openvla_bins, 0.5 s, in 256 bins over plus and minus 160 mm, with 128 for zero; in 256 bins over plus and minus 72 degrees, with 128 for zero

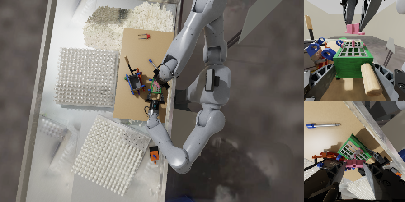R 38 -116 947, -23 23 95, 59 81 -5, 41. L 32 -74 1033, 10 -94 32, 99 10 0, 70. Camera 1167, 0 -7 -100

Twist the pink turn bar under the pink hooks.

129 129 136 128 127 130 0 128 128 128 128 128 128 90
